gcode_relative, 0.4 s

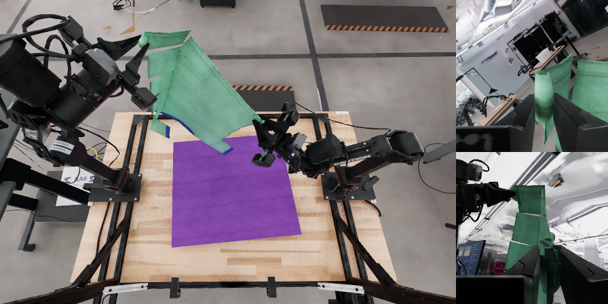R 51 -68 463, 39 70 59, 84 -54 9, 12. L 102 174 649, 80 -60 7, -44 -66 -61, 12. Camera -253 8 928, 42 0 -91, -1 -100 -1

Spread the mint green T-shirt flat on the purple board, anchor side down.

T1 G91 G1 X-3.8 Y-1.7 Z0.9 A-0.3 B0.3 C0.7 S0.0
T2 G91 G1 X-5.0 Y-0.7 Z-1.7 A0.0 B0.6 C-0.9 S0.0
